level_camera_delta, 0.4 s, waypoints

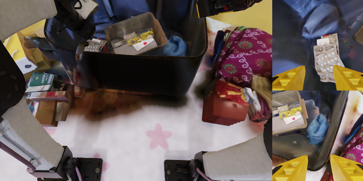R 192 232 346, -10 87 48, 97 -1 23, 36. L -219 385 473, -4 81 58, 83 35 -43, 44. Camera 530, -2 90 44, 100 2 0

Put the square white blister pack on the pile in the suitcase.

R500500500500500500501 L502431467485495488500
